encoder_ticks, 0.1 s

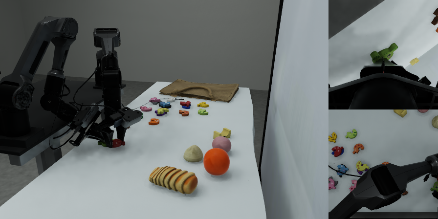R joints 78 134 -14 54 -66 69, 184 -122 23, 75 22 -62, 21 81 55, 0. L joints -62 147 -113 0 61 -43, 228 -130 26, 0 0 -100, 33 94 0, 48. Camera 627 -930 459, -25 91 -34, 96 27 0
2931,3568,1892,2657,1299,2836,0,1342,3725,764,2051,2742,1561,48

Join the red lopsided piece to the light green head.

2926,3561,1888,2655,1322,2828,0,1342,3734,753,2051,2746,1557,4
